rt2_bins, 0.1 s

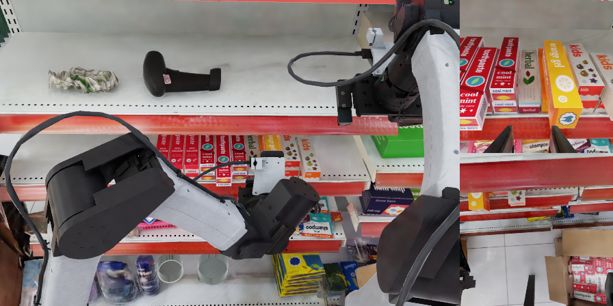R 275 -275 302, 45 -2 -89, -4 -100 0, 97. L 314 -114 114, 96 -4 -29, -3 -100 4, 25. Camera -223 -16 702, 72 -4 -69, -4 -100 2

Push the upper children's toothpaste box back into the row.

0 128 128 128 128 128 128 1 130 111 119 128 120 128 215
